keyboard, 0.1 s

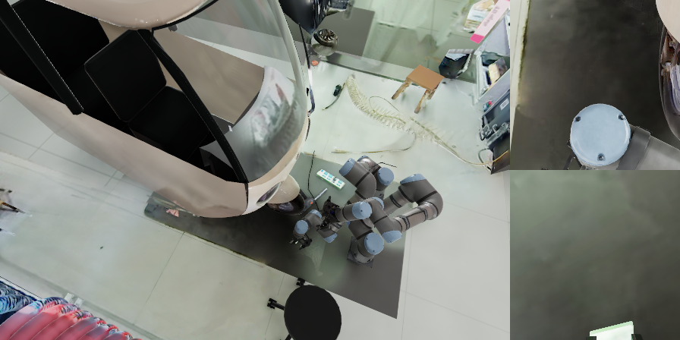R 292 1866 492, 1 100 -2, -78 0 -62, 21. L 352 1371 480, -44 88 17, 35 -1 94, 87. Camera 1934, 0 87 50, 100 0 0

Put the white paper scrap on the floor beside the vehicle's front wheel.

R> a1 f6 x21
